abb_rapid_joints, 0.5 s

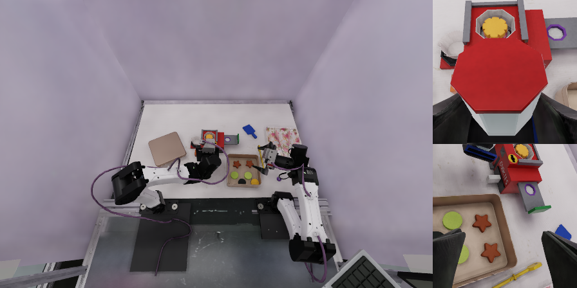R joints -5 38 41 -44 -62 -62, 188 -187 226, 44 84 -32, 87 -30 39, 82. L joints -65 83 42 7 -56 -30, 264 47 144, 95 -7 -31, -7 -100 0, 63. Camera -164 14 945, 51 -1 -86, 0 -100 1
T_ROB_R: MoveAbsJ [-4.9,38.4,40.5,-44.4,-61.7,-62.2], vmax, fine, tool0;
T_ROB_R: g_MoveTo 81.8;
T_ROB_L: MoveAbsJ [-65.4,83.4,42.4,6.6,-56.0,-29.6], vmax, fine, tool0;
T_ROB_L: g_MoveTo 63.1;

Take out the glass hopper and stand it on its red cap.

T_ROB_R: MoveAbsJ [13.1,31.0,33.5,-31.3,-48.0,-71.9], vmax, fine, tool0;
T_ROB_R: g_MoveTo 82.5;
T_ROB_L: MoveAbsJ [-59.6,83.7,60.4,-25.7,-36.0,-45.5], vmax, fine, tool0;
T_ROB_L: g_MoveTo 43.1;
